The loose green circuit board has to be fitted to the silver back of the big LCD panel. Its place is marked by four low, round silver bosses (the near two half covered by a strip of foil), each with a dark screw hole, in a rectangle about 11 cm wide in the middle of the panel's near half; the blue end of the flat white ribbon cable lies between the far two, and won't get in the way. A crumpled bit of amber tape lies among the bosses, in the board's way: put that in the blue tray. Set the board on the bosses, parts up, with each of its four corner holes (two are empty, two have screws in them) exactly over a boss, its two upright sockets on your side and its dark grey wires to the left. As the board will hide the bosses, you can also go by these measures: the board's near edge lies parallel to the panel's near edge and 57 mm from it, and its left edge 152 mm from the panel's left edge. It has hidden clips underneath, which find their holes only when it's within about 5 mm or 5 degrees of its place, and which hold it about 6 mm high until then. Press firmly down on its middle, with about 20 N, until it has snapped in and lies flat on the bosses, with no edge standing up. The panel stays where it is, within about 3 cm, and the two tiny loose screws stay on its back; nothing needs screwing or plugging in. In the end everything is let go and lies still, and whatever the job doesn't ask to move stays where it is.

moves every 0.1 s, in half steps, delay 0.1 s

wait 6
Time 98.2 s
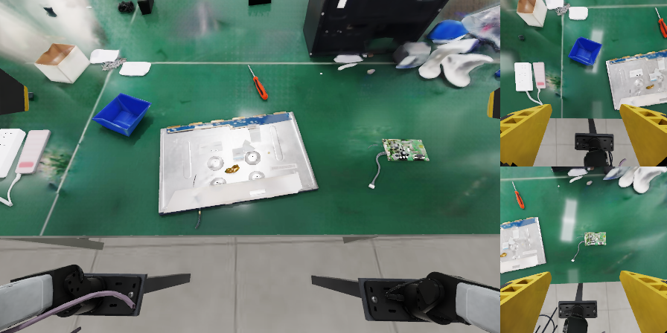C564 R600559304498591541600504497094 L397564301499589545600502499094

R510526509496500501460 L524518502497510503495
R520554518490500499460 L547534502493520504495
R518550517492500500470 L543530501493518504493
R522554518490498499488 L546528499497518505493
R526558521490498499494 L551534503496522507493
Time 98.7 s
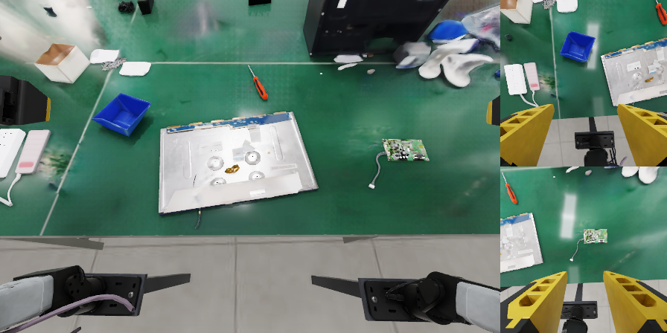C564 R602567306497593536600505496046 L403569301502591541599503490086

R528572526486496498500 L562544499494526509493
R530580528484496500500 L564542500494526509493
R530578526486496498500 L564542500494526509493
R533576525486496498500 L562544501492526508493
R531576523486496498500 L562548501490524508493
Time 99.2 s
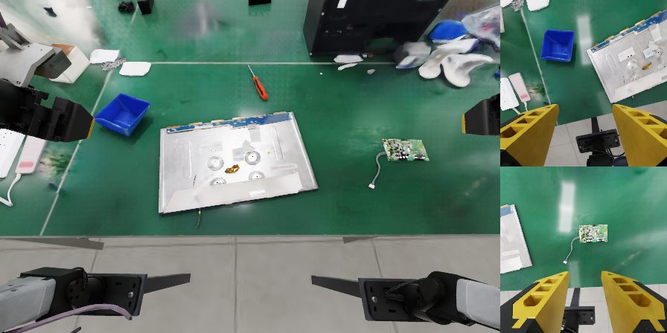C564 R607582311496596527600505495043 L416578302505593535595506470072

R533578525486496498500 L563554504489526510493
R533578523484496498500 L565554504489526510493
R533578523484496498500 L563552504489526510493
R535580524485496496500 L563552504489526510493
R535580524485498496500 L563552504491526510493
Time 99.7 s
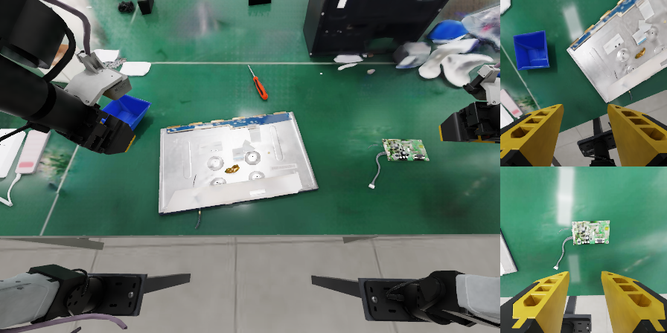C564 R612599317495598517600506496043 L429588303506596527587508452059

R536580522484498498500 L565554502491528510493
R538580520484498498500 L564554502489530510493
R538580522485496496500 L564554502489530510493
R537574524486496497500 L565554502490532508493
R537568526487496495500 L569552503492532508493
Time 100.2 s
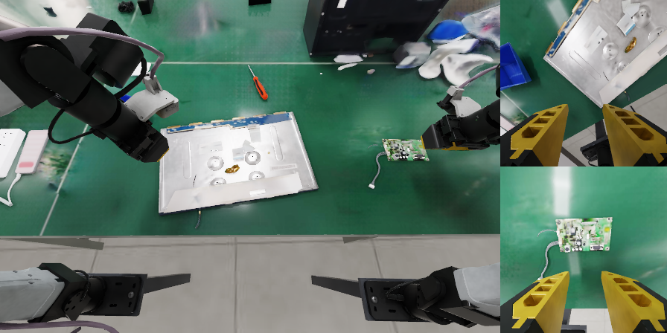C564 R618618321493600505600507495043 L442599304505598517576508436045

R540556531491498496500 L567548503492532508493
R533526531498498493500 L571546506492532506494
R527502525504498493500 L575538513495532505500
R521488522508496494500 L577532516496532501500
R519486521508496494500 L579534514496534501500
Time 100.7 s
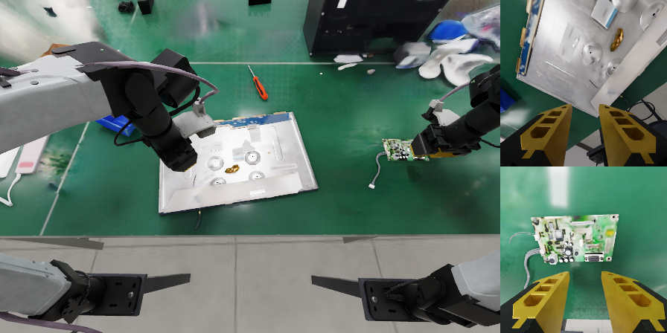C564 R620629322493600496600507494043 L454611304500600507562505421036

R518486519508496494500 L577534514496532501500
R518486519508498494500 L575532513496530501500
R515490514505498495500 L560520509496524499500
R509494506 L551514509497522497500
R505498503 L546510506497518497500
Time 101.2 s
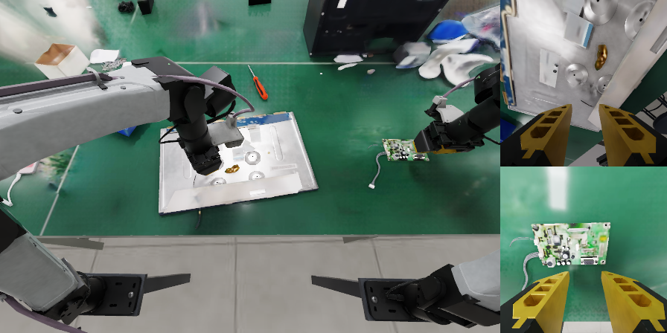C564 R622627324495600499600505496043 L465619306497600502547503412036

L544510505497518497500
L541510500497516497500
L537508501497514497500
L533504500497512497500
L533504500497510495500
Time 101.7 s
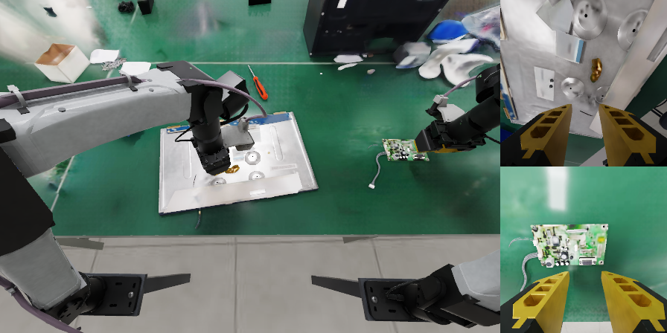C564 R623627324496600499600504496043 L470623307495600501540503408036

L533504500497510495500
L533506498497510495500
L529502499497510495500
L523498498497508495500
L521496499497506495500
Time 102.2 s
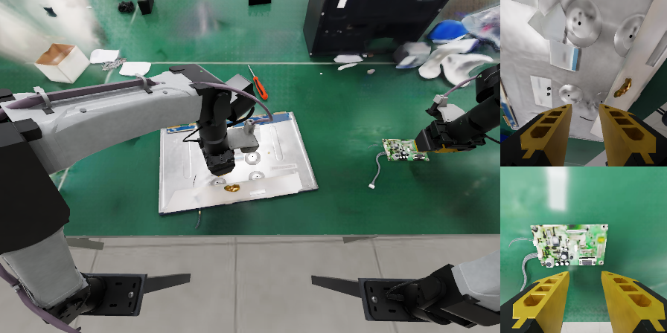C564 R623627324496600499600504496043 L473624307495600500537502407036

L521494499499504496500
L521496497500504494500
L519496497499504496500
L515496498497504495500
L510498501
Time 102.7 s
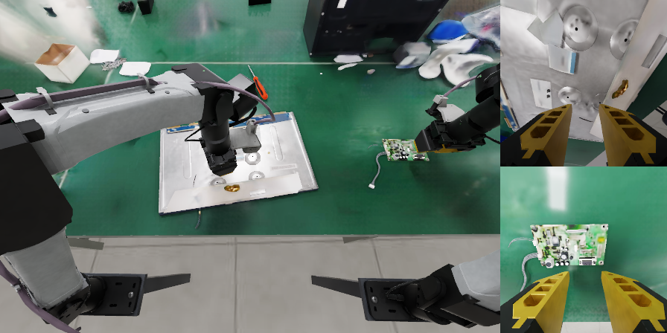C564 R623627324496600499600504496043 L474624307496600500535501406036

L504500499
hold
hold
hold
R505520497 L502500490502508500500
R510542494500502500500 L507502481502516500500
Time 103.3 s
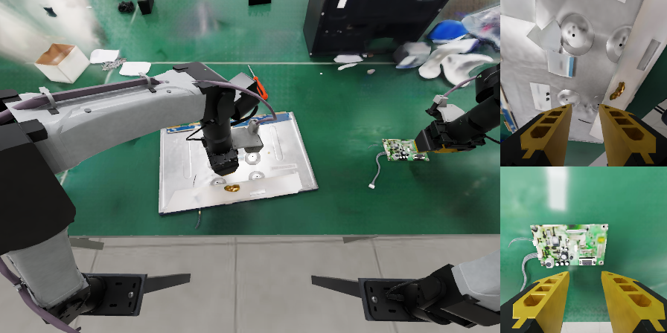C564 R623627325496600500600504496043 L475624307497600499534500406036

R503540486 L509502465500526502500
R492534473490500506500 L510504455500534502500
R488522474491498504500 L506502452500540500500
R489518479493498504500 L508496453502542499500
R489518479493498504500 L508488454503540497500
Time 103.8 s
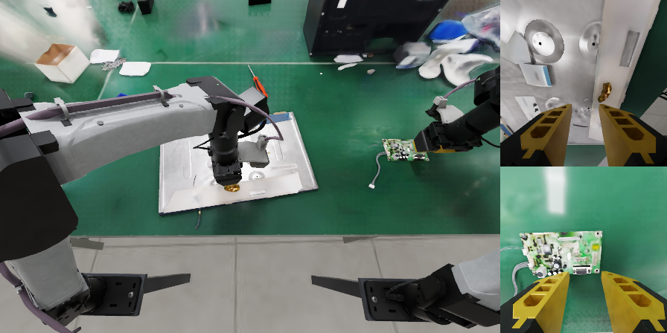C564 R625630326497600502600503495043 L478627301495600497516498401036

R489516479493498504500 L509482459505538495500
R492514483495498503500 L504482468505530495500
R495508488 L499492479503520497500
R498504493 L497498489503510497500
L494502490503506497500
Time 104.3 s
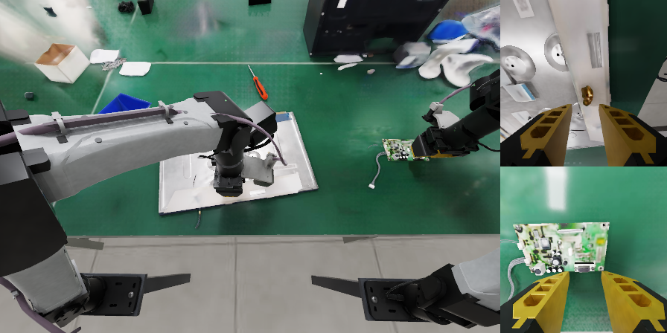C564 R624632323496600499600504495043 L481627296495600498495498400036

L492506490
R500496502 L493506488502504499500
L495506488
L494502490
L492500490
